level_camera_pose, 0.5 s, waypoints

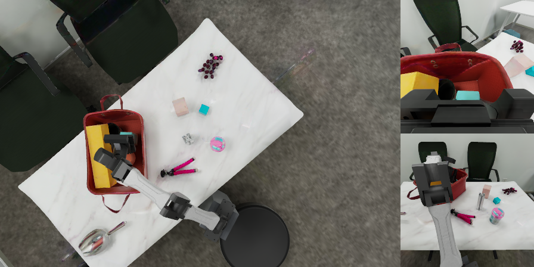R -331 1426 63, 1 60 80, 100 -1 -1, 48. Camera 1545, 0 100 6, 100 0 0
R417856266501560580600499499048

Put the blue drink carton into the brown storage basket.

R417858266501560580600498499010
